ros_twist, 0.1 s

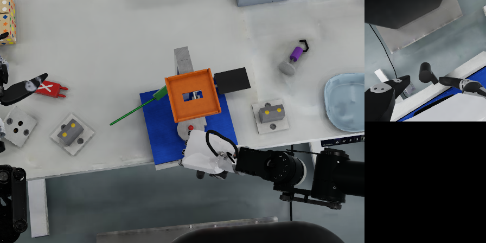R 320 -18 52, -15 7 -99, 42 91 0, 37, tips -15 115 193, -16 179 201, -26 128 150, -48 134 144, -69 139 137. L 530 326 229, 68 -73 -7, 71 64 28, 97, tips 56 96 192, 55 213 197, 60 136 146, 80 139 136, 101 145 128. Camera 95 35 1181, 29 -1 -96, -5 -100 0

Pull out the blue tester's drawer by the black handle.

right_twist: {linear: {x: -0.004, y: -0.004, z: -0.064}, angular: {x: 0.00, y: 0.00, z: 0.00}}
right_gripper: {position: 0.035}
right_thumb: {thumb_x: 0.000, thumb_y: 0.000, thumb_z: 0.000}
right_index: {index_x: 0.000, index_y: 0.000, index_z: 0.000}
right_middle: {middle_x: 0.000, middle_y: 0.000, middle_z: 0.000}
right_ring: {ring_x: 0.000, ring_y: 0.000, ring_z: 0.000}
right_little: {little_x: 0.000, little_y: 0.000, little_z: 0.000}
left_twist: {linear: {x: 0.000, y: 0.000, z: 0.000}, angular: {x: 0.00, y: 0.00, z: 0.00}}
left_gripper: {position: 0.096}
left_thumb: {thumb_x: 0.000, thumb_y: 0.000, thumb_z: 0.000}
left_index: {index_x: 0.000, index_y: 0.000, index_z: 0.000}
left_middle: {middle_x: 0.000, middle_y: 0.000, middle_z: 0.000}
left_ring: {ring_x: 0.000, ring_y: 0.000, ring_z: 0.000}
left_little: {little_x: 0.000, little_y: 0.000, little_z: 0.000}
